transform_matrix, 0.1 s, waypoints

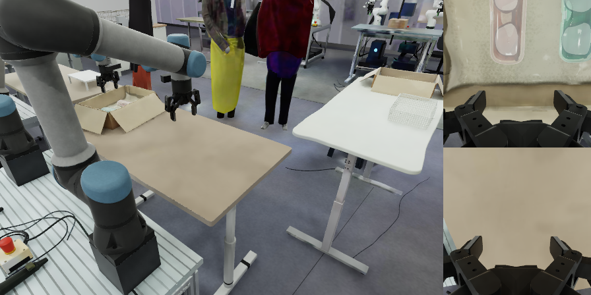R 429 -262 208, 0 0 -100, 97 -24 0, 85. L 567 511 114, -1 0 -100, -98 -18 1, 85. Camera -257 -999 664, 67 53 -52, 62 -78 0
right matrix: 0.236 0.972 -0.005 0.429 0.972 -0.236 0.000 -0.262 -0.001 -0.005 -1.000 0.208; gripper: 0.085
left matrix: 0.176 -0.984 -0.010 0.567 -0.984 -0.176 -0.001 0.511 -0.001 0.010 -1.000 0.114; gripper: 0.085

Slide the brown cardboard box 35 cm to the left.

right matrix: 0.235 0.972 -0.003 0.429 0.972 -0.235 0.001 -0.261 0.000 -0.003 -1.000 0.208
left matrix: 0.181 -0.983 0.001 0.569 -0.983 -0.181 0.006 0.506 -0.006 -0.002 -1.000 0.146
